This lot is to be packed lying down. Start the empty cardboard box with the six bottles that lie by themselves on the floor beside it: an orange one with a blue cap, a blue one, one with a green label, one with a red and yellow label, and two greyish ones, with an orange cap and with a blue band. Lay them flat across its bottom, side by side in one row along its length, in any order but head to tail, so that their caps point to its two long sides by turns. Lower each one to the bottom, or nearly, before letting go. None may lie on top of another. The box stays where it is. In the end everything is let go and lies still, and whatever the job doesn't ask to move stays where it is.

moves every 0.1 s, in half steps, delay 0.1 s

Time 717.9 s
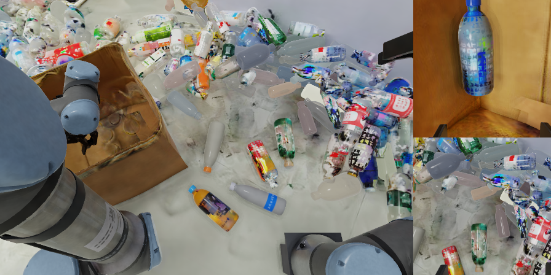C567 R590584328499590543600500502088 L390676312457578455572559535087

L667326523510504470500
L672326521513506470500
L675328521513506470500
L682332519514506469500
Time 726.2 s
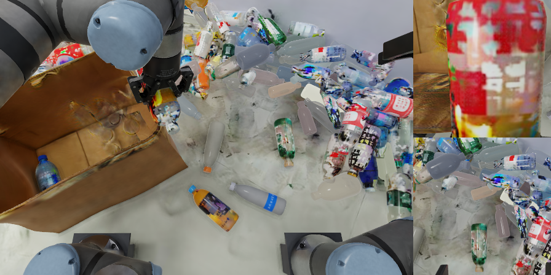C567 R590584328499590543600500502088 L468624327485597482590521538059

L356516508492504503490
L388520504494504503490
L428516501
L456510501
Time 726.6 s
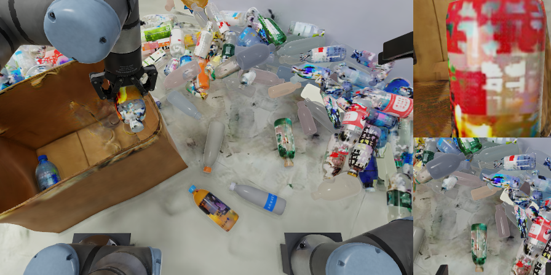C567 R590584328499590543600500502088 L450626328483596478590524535059

L477504500
L489502500
L494500500
hold
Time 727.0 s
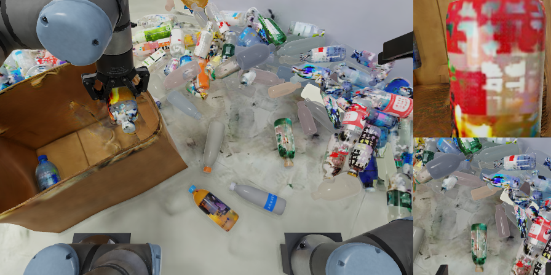C567 R590584328499590543600500502088 L446627328482596478591525534059

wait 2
L479510501496504499490
L459520504493508499490
L418550505489514497490
L384578505486518497490
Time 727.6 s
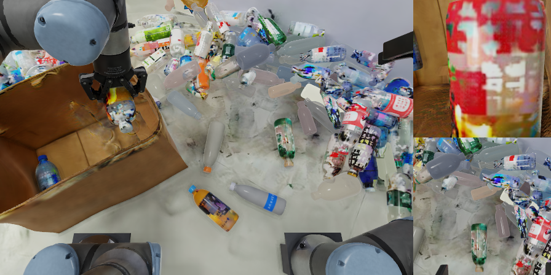C567 R590584328499590543600500502088 L443627329482596477591525533059

L359610497487516499490
L342634488487514499490
L337654475489504503490
L339666465491498506490
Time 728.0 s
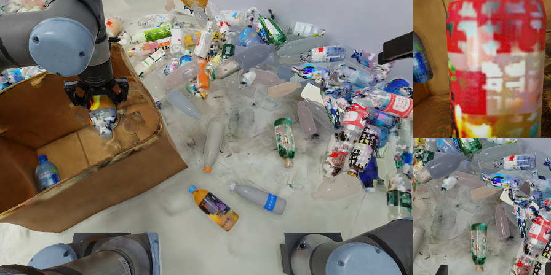C567 R590584328499590543600500502088 L428639329481595474593526526059

L345674454494488508490
L352680447497482511490
L356680443500478514490
L359678440501476516490
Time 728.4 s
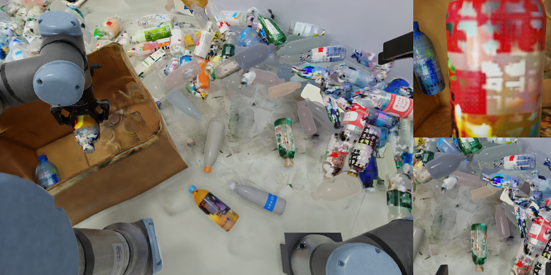C567 R590584328499590543600500502088 L409660325479593471591529528059

L363676439504476516490
L366672439504476516490
L374672441507478516490
L381672443506478514490
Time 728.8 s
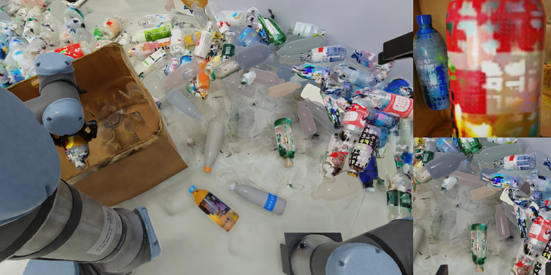C567 R590584328499590543600500502088 L392681318476592470586534537059

L401668449506482511490
L417662453504486510490
L439644462503490506490
L456628467501494504490
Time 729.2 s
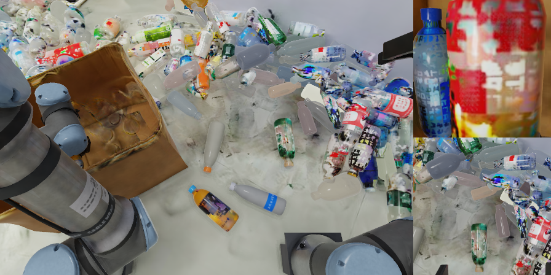C567 R590584328499590543600500502088 L379701312474592470581538545059

L470606476
L480590480
L487570487
L492556489
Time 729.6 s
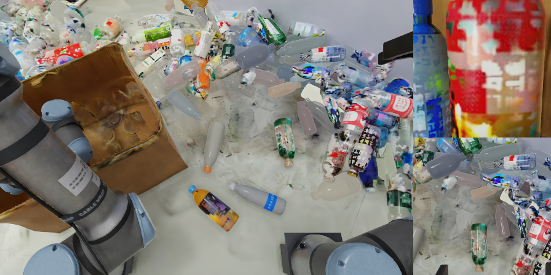C567 R590584328499590543600500502088 L374715309473592470580539547059

L496540493500500500515
L497528497500500500515
L499518499500500500515
L497510500500500500515
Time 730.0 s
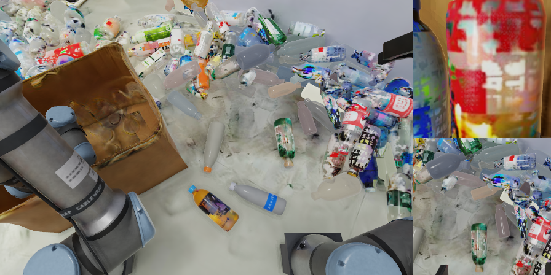C567 R590584328499590543600500502088 L374720308473591470579539547059

L499506501500500500514
hold
hold
hold
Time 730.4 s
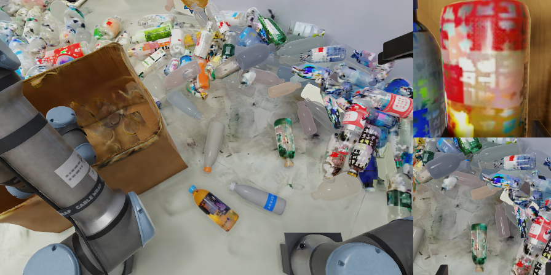C567 R590584328499590543600500502088 L373721308473591470579539547074

L506488506
L510472510
L521442518
L531414526
L552380530501498496500
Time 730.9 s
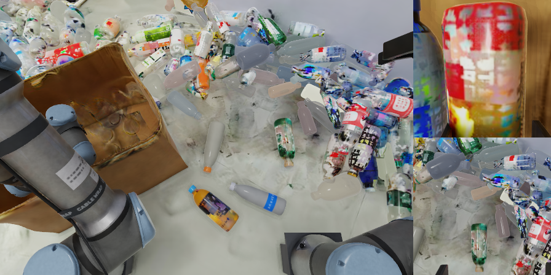C567 R590584328499590543600500502088 L374718309473591470579539547074

L571352531503498492500
L592332527504496487500
L607322520504494484500
L620316513506494483514
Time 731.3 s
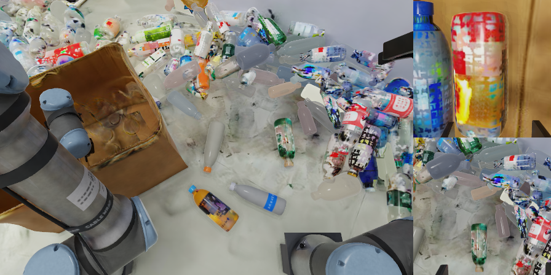C567 R590584328499590543600500502088 L382702312476592470580536548074

L629314508507492482514
L639312503509492480514
L644312501509492480514
L650312498511492480500
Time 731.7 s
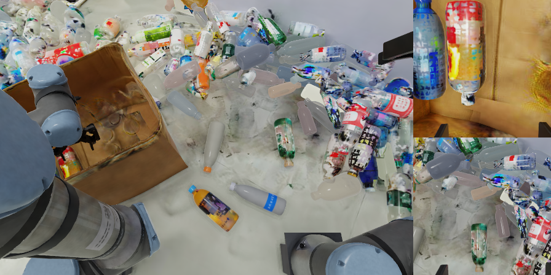C567 R590584328499590543600500502088 L396680314484595472581529551085

L654312494511490480500
L661312489511490480500
L666314488513490482500
L675322484514488480500
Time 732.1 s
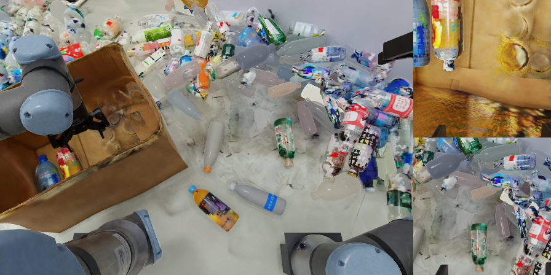C567 R590584328499590543600500502088 L414658314492597476581520555087

L684328481514486480500
L698350475513484479500
L711372468511482480500
L722416460510480482500
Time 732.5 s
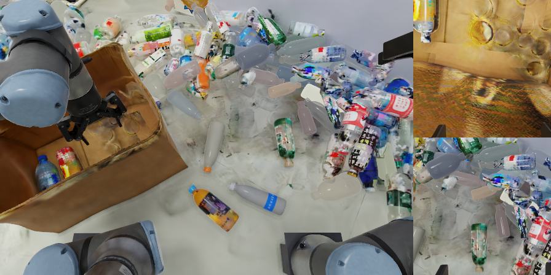C567 R590584328499590543600500502088 L436637313501598482579510560087

L731454454509478483500
L731502449506476486500
L729538447503476489500
L722574446501474490500
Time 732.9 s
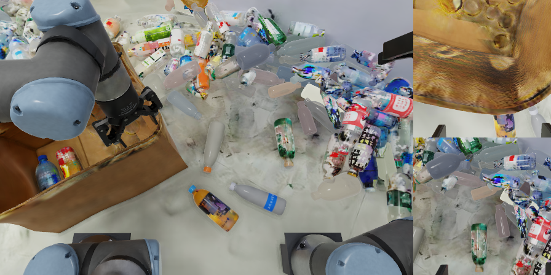C567 R590584328499590543600500502088 L463630308510599486574502568087

L715600444500474492500
L707620444499476493500
L701634444497476494500
L693644444496476496500
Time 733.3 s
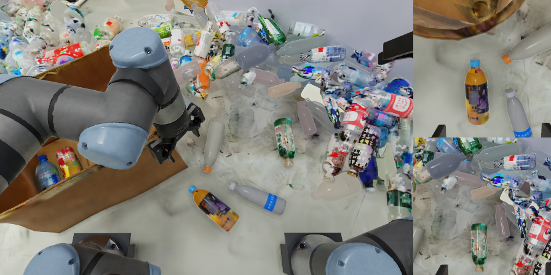C567 R590584328499590543600500502088 L489641303514598488566499575087

L687650444496476496500
L681658444496478496500
L677664446496478496500
L669672446496480496500
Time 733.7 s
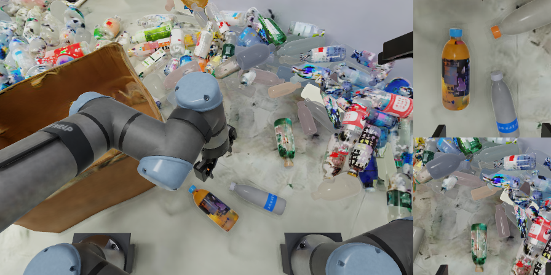C567 R590584328499590543600500502088 L512658297517598489558499581087

L661680447496480496500
L644688450497484497500
L633692453497486497500
L608680461497490497500
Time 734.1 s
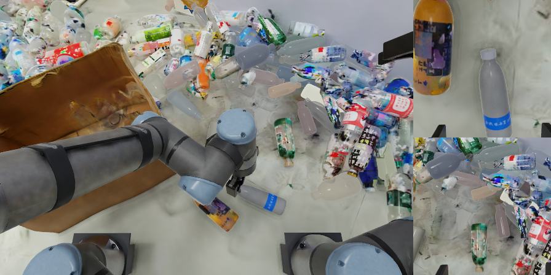C567 R590584328499590543600500502088 L531680292520597489552500586087

L586668465499492499500
L560636472
L541608479
L526572486
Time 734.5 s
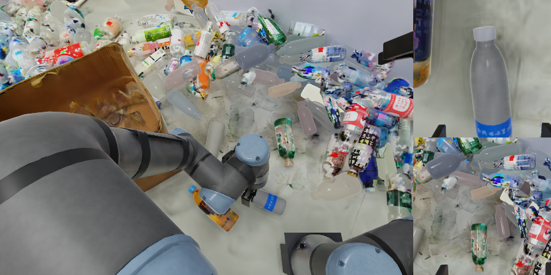C567 R590584328499590543600500502088 L543700288521597489548500588087

L514544492
L509524494
L504510496
L503504497
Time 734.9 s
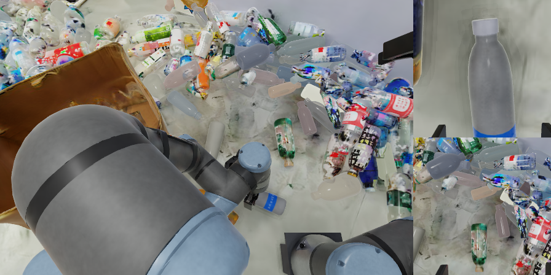C567 R590584328499590543600500502088 L545707286521597489548500588087

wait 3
L504508499500498500500
L508516497500496500500
L517534494500492500500
L525548492500488500500
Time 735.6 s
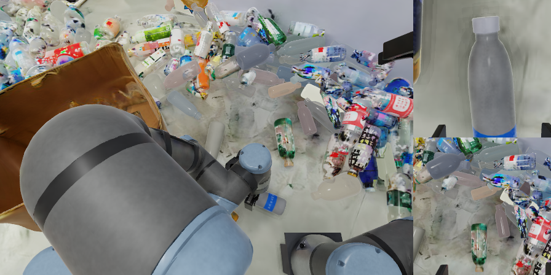C567 R590584328499590543600500502088 L546708286521597489547500588087

L531564489500486500500
L534574489500488500500
L531578489500490500500
L527580490500494500500
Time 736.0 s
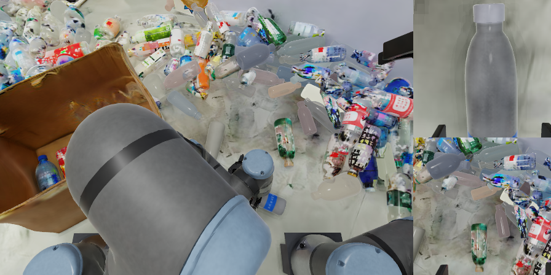C567 R590584328499590543600500502088 L549715285521597490543500590087

L520572492
L516564493
L511550494
L510540496
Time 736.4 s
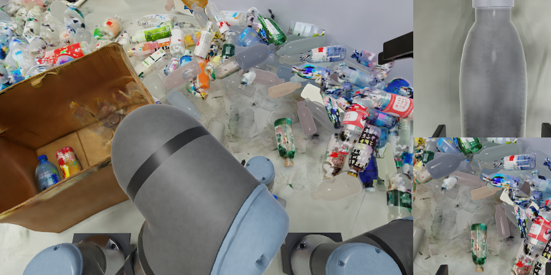C567 R590584328499590543600500502088 L552723284521597490541500591087

L506524497500500500460
L504510499500500500460
L501504499500500500460
hold
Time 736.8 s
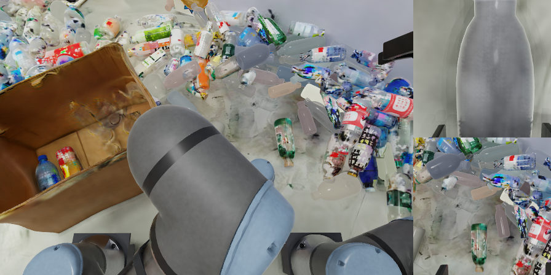C567 R590584328499590543600500502088 L553727284522597490541500591082

L500500500500500500460
L500500500500500500460
L499500499500500500460
L499500499499500501460
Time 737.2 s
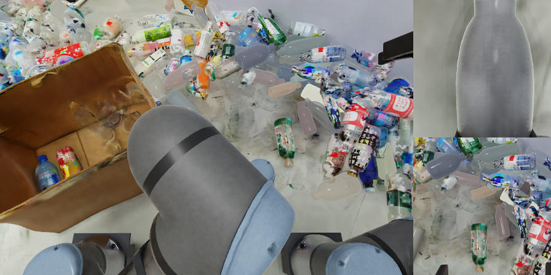C567 R590584328499590543600500502088 L553727284522597491541500591052

L497484500499500501460
L497466500
L496432501
L493402504
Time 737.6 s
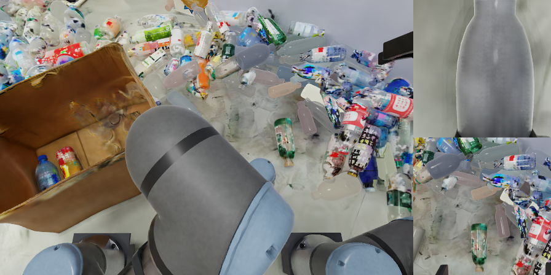C567 R590584328499590543600500502088 L553725283521597490541500591052

L474362514500508500490
L457332525501514499490
L431312541503524500490
L411304552503532500490
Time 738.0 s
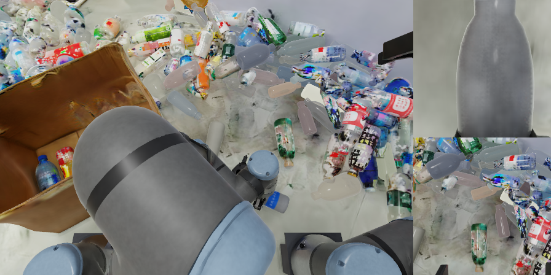C567 R590584328499590543600500502088 L550711285521597490543500590052

L392304562501538501490
L379306569501542501490
L371310572501544501490
L365314574501546501490
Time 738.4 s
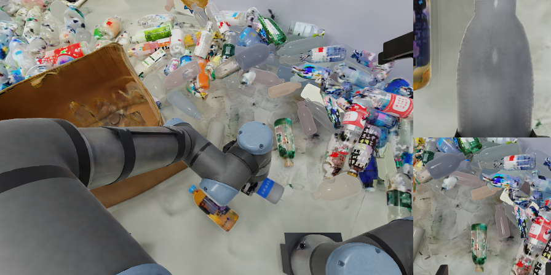C567 R590584328499590543600500502088 L539687293519598488556500583052

L362316577501546501490
L358318579501546501490
L354322580500548500490
L351324580500548500490
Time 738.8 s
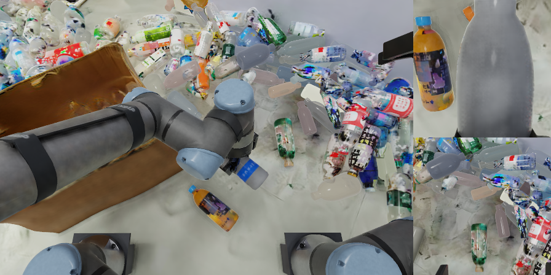C567 R590584328499590543600500502088 L523665302515598485571500570052

L345328580500548500490
L341332581500548500490
L333342581499548499490
L326350583499546499490
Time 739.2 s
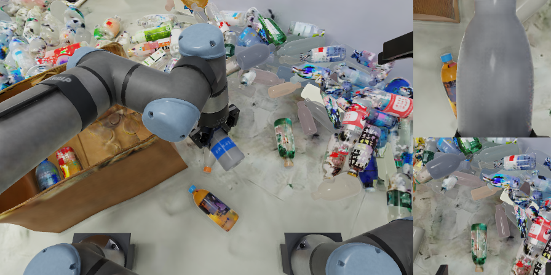C567 R590584328499590543600500502088 L505645312512598482584500555052

L310368581496544499490
L299384581494542500490
L290416575493538499490
L282442570492534500490
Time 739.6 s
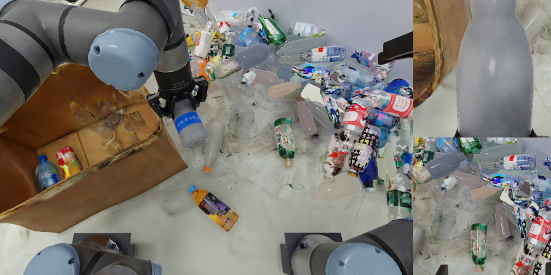C567 R590584328499590543600500502088 L483629323508597479592500538052

L299474556493526501490
L316500544493520501490
L354514532494514503490
L387522522496510501490
